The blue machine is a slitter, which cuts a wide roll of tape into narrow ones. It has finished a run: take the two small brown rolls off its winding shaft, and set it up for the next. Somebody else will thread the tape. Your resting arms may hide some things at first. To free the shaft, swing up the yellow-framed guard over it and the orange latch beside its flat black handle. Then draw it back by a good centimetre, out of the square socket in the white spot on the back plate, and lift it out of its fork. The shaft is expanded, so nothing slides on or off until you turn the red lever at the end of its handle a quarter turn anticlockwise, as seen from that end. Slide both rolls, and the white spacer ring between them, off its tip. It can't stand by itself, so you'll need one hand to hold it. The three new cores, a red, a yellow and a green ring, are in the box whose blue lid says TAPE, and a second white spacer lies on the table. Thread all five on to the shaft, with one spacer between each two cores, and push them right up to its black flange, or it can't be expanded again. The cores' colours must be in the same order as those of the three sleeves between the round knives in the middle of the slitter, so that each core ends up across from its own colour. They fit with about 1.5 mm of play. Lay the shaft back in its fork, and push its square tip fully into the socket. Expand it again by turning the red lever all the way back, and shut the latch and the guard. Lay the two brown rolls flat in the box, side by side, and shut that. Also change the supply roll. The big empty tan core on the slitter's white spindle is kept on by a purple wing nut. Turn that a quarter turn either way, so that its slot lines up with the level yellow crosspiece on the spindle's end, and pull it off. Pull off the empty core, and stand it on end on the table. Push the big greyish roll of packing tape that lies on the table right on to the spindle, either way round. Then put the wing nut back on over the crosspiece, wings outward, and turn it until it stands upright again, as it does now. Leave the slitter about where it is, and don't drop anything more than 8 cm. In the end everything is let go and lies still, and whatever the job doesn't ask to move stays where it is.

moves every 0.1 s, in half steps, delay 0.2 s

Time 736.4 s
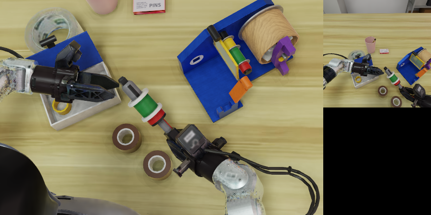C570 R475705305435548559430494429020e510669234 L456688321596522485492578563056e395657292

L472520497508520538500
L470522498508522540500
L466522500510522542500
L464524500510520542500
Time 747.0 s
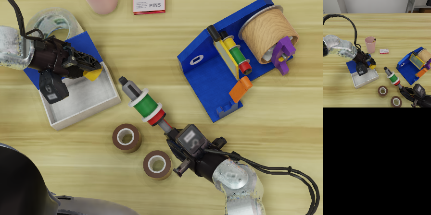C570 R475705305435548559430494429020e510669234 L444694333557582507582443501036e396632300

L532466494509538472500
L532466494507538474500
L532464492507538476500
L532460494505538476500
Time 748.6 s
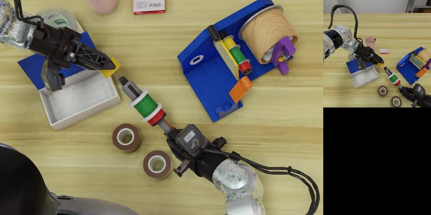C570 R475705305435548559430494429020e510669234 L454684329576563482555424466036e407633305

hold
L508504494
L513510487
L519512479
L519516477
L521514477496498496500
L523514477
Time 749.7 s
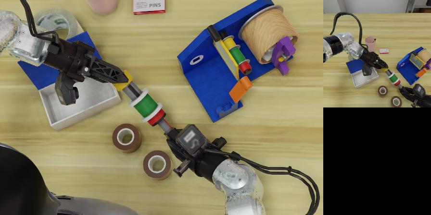C570 R475705305435548559430494429020e510669234 L459688324576563482555424465036e404635304

L511512485
L511510485
L511512485
L511512485
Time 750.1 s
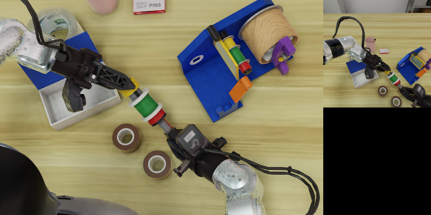C570 R475705305435548559430494429020e510669234 L462690322576563482555424465036e403636303

L507510488
L504506492
L502504494
L500504496
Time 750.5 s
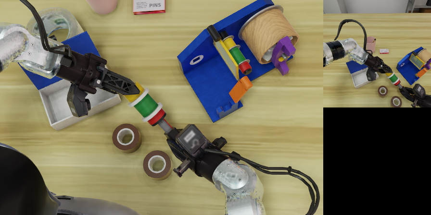C570 R475705305435548559430494429020e510669234 L463691320576563482555424465036e403637303

L500504496
L500504496
L500502496
hold
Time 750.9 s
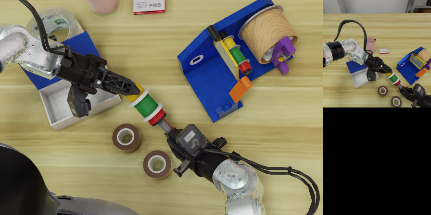C570 R475705305435548559430494429020e510669234 L463692320576562483555424466036e403637303

hold
hold
L500502498498502500514
L500502498500502500510
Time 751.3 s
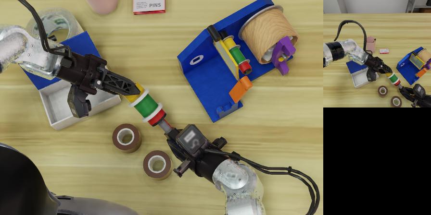C570 R475705305435548559430494429020e510669234 L463692320576562483555423466036e403637303

L500500500500500500505
hold
hold
hold
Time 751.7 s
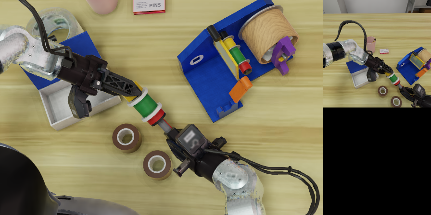C570 R474705305435547559430494428020e510669234 L464692319576562482554423467046e403637303

L486488507
L473478511
L459464516
L453460518
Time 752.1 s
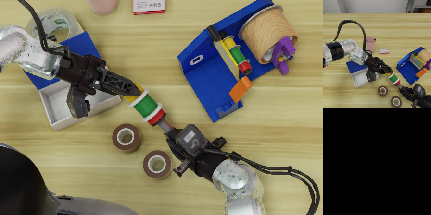C570 R475705305435547559430494428020e510669234 L462691320577562482554423467046e402637303

R514498503498502496490 L467472514
R528496507494506494490 L484488505
R555490513488514491490 L496498502
R571486516485518489490 L500498502
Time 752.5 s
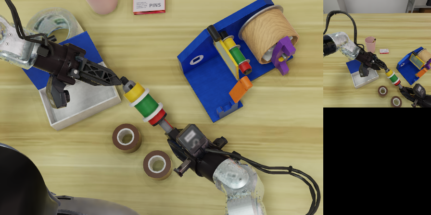C570 R476705306436549559430494429020e510669234 L456685322577562482554423467046e400633302

R553490513489514491490
R555490513489514491490
R557488515488516491490
R563488515485516489490
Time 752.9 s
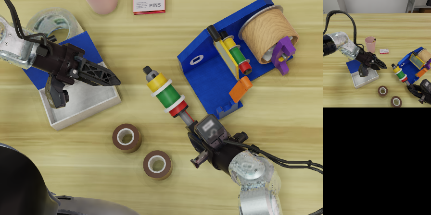C570 R485703308444557560424494435020e514667236 L456685322577562482554423467046e400633302

R545492510490512493490
R540494508492510494490
R536494508494510494490
R537494510494510494490
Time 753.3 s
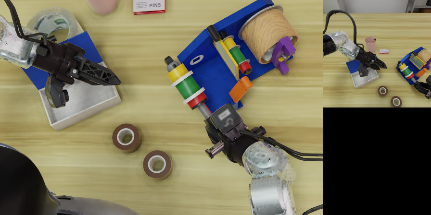C570 R494702310452564560419494441020e517665238 L456685322576562482554423467046e400633302

R532498508494510494490
R530498506496510494490
R528498507496508494490
R528498507496508494490
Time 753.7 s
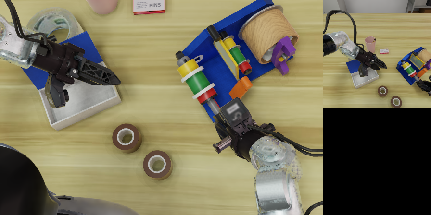C570 R498701311456567559417494445020e518664240 L456685322576562482555423467046e400633302

R528498509496508494490
R526498507496508496490
R522498505498506496490
R516498503
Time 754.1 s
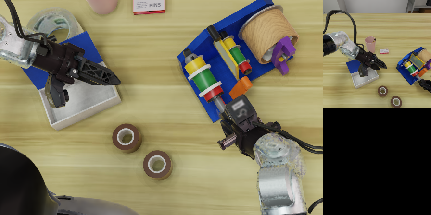C570 R500701312459570559415494447020e519664241 L456685322576562482555423467046e400633302

R512498503
R512498503
R512498503
R512498503
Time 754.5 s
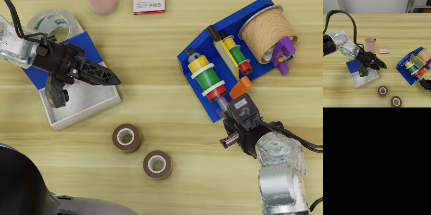C570 R501701312460571558415494448020e519664241 L456685322576562482555423467046e400633302

R508498504
R506498502
R502500502
hold
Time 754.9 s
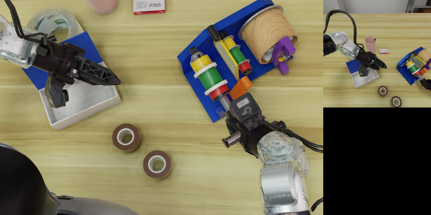C570 R503701312461571559414495449020e520664241 L456685322576562482555423467046e400633302

hold
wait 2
R500506500492500494490
R500510500484502491490
R502514498477504487490
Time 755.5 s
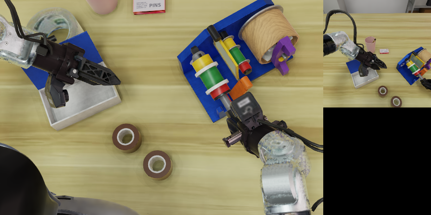C570 R503701312461571559414495449020e520663242 L456685322576562482555423467046e400633302

R498514494477504487490
R500514492479504489490
R502516492479504489490
R505518490481504489490
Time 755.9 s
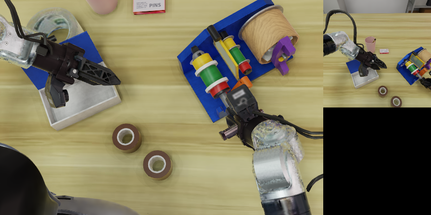C570 R503702313467579552413496451020e521663247 L456685322576562482555423467046e400633302

R509518489481506489490
R513520487486506491490
R513520487490506493490
R515522489492506492490
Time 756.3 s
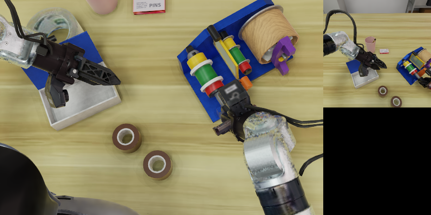C570 R501703314469583547413496450020e521663252 L456685322576562482555423467046e400633302

R515524489492506492490
R515526489494506492490
R515528489494506492490
R515530489496506492490
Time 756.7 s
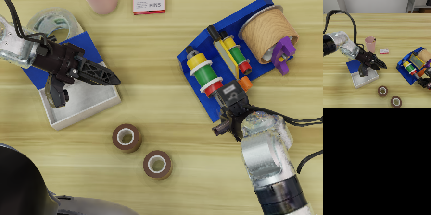C570 R501704314470584546413496450020e521663252 L456685322576562482555423467046e400633302

R517530489496506492490
R517526489494506492490
R517526489494506492490
R517530489493506490490
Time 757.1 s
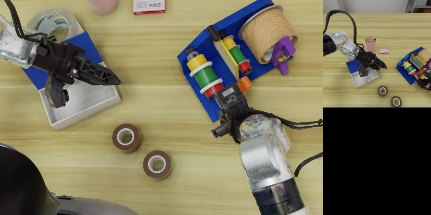C570 R501707314471583547413498450020e520664252 L456685322576562482555423467046e400633302

R515528489494506492490
R517528489494506492490
R517526487492508492490
R517526485492508492490
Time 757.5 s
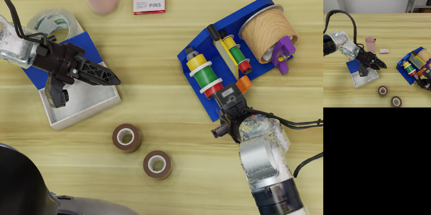C570 R501707315471583548414499449020e520665251 L456685322576562482555423467046e400633302

R517526483492508492490
R517524483492508492490
R517524483490508493490
R517524483490508493490
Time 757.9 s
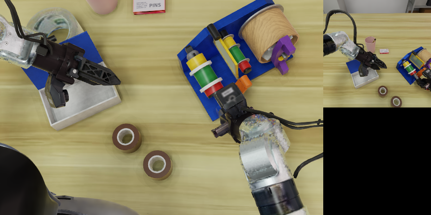C570 R501707315471583548414500449020e520665251 L456685322576562482555423467046e400633302

R517524483490508493490
R517524483490508493490
R517524483490508493490
R517524483490508493490
R517524483490508493490
R517524483490508493490
R517516483490508493490
R517508483490508493490
R515502483490508495490
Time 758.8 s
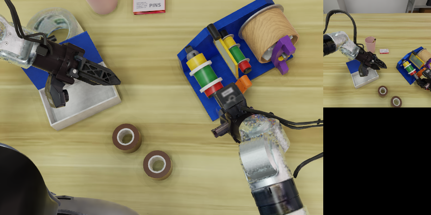C570 R501707315471583548414500449020e520665251 L456685322576562482555423467046e400633302

R513494483492506496490
R513484489496504496490
R508478496
R500484498
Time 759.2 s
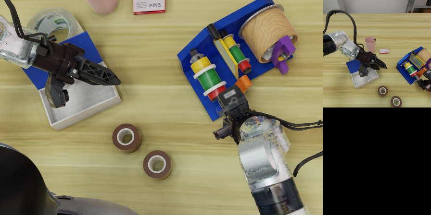C570 R503707313475586545412500452020e520664252 L456685322576562482555423467046e400633302

R500492500
R500496502
R500496502
hold
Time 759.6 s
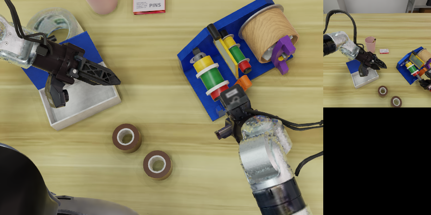C570 R503705312476586545412500453020e521664252 L456685322576562482555423467046e400633302

hold
hold
hold
hold
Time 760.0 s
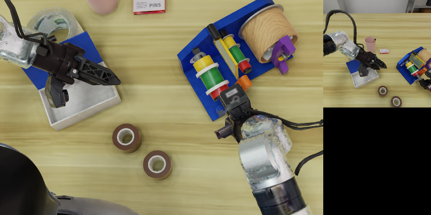C570 R503705312476586545412500453020e521664252 L456685322576562482555423467046e400633302

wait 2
R494492496502498500490
R488484493504494502490
R496482496504496500490
R508486502500502498490
R510494503
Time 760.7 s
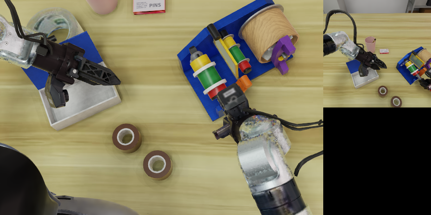C570 R502703312475585546413501451020e521663252 L456685322576562482555423467046e400633302

R504498500
R502502498
hold
hold
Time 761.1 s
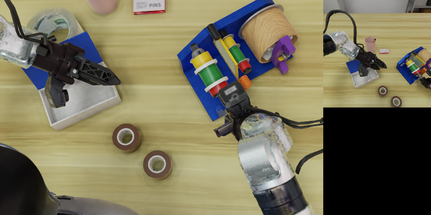C570 R503701313477585546412502452020e522663252 L456685322576562482555423467046e400633302

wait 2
R502506498496502492490
R502512498489504483490
R502514498487504477490
R502516496485504475490
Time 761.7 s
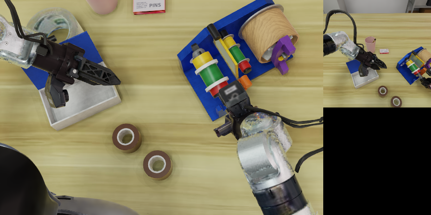C570 R503702313479587545412503453020e522663253 L456685322576562482555423467046e400633302

R506514494487504479490
R504512496489504483490
R504512494491504486490
R502512492489504491490
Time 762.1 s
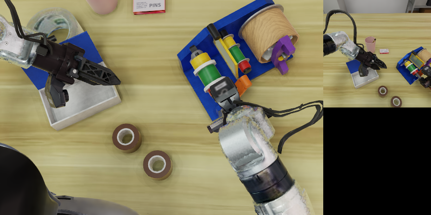C570 R503703313490591540412511453020e520663260 L456685322576562482555423467046e400633302

R502512494491504490490
R504510494492504492490
R504512494494502494490
R504512494494502498490
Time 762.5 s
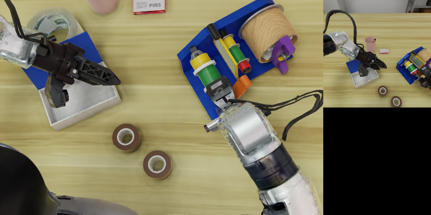C570 R503704313496593537412515454020e522661263 L456685322576562482555423467046e400633302

R504514494494502500490
R504514496492502502490e516474501
R504516496492500504490e520466501
R502520496492502508490
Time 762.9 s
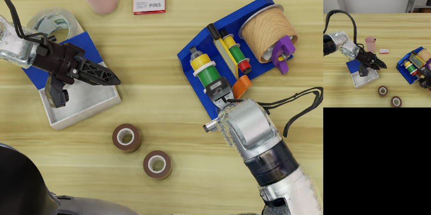C570 R503705313497594535412514454020e522659264 L456685322576562482555423467046e400633302

R500524496493502510490
R502524496492502508490
R506518498494500504490
R502514502496500508490e506486502
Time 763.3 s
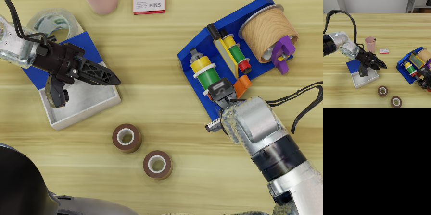C570 R503708312492595531412507454020e525655264 L456685322576562482555423467046e400633302

R504514504496500508490
R502514504496502508490
R500510504
R502502506
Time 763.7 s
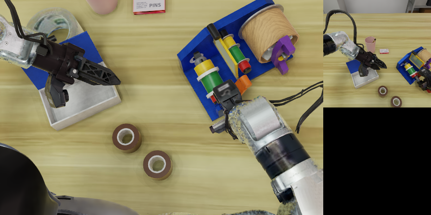C570 R503711311487595527411501454020e526653265 L456685322576562482555423467046e400633302

R502500506
R500498504
R500498504
R500498504
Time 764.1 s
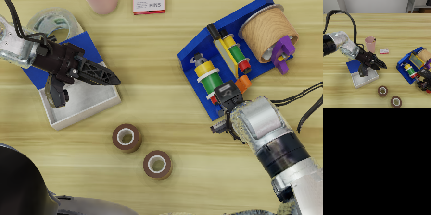C570 R503712311486595526411499454020e526653265 L456685322576562482555423467046e400633302

R500498504
R500498504
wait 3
R502492502
R502484500
R502478500
R502474500
R500474498
R496474496
R498484496
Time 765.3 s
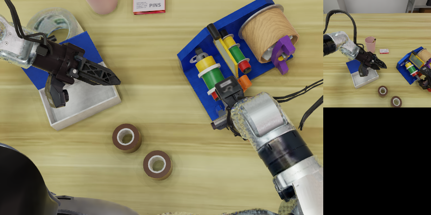C570 R504708312487595527411500455020e526652265 L456685322576562482555423467046e400633302

R498492496e506486500
R500498496e506488500
R496500496
R496502496
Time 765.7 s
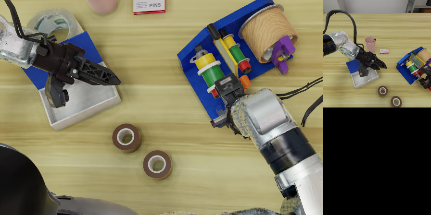C570 R504705312487595527411501455020e526651265 L456685322576562482555423467046e400633302

R498502496
hold
hold
hold
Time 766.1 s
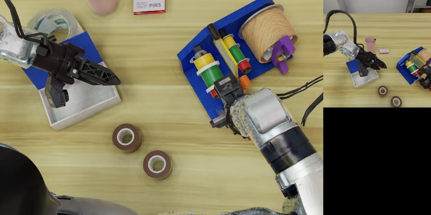C570 R504705312486595527411500454020e527650265 L456685322576562482555423467046e400633302

hold
hold
R494492496502494502490
R488482491504490504490
R492482492502494504490
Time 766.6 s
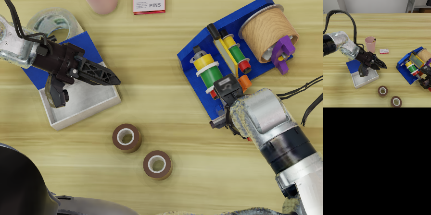C570 R504705312486595527411500454020e527650265 L456685322576562482555423467046e400633302

R498486500500502504490
R508490506498506502490
R510494503498506500490
R506496502e502488504
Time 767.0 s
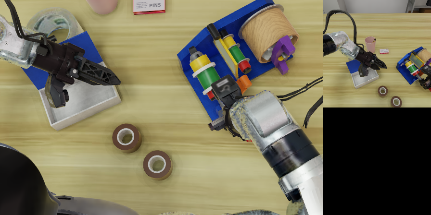C570 R503703311484595527412499452020e528648264 L456685322576562482555423467046e400633302

Re502490502
hold
hold
hold
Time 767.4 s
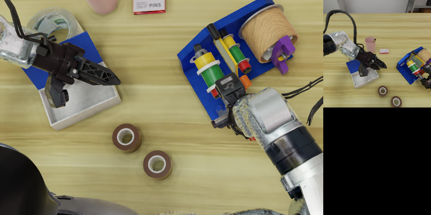C570 R504702311485595527411499454020e528647265 L456685322576562482555423467046e400633302

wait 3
R500504502492500496490
R500508502484500491490
R502512496477500489490
R505516488473502487490
